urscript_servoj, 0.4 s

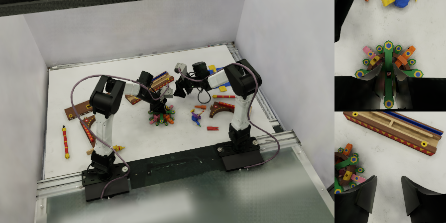R joints 18 98 43 19 -31 -20, 371 -110 71, 52 69 -50, 80 -60 0, 49. L joints -37 111 66 -16 46 54, 271 -21 47, -16 -77 -62, -98 21 -1, 14. Camera -595 162 1148, 61 -14 -78, -22 -98 0
servoj([0.3074, 1.7096, 0.7591, 0.3353, -0.5355, -0.3415]) # right
rq_move(108) # right
servoj([-0.6469, 1.9405, 1.1490, -0.2846, 0.7975, 0.9433]) # left
rq_move(215) # left

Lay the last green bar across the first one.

rq_move(106) # right
servoj([-0.6478, 1.9394, 1.1418, -0.2765, 0.7976, 0.9419]) # left
rq_move(164) # left
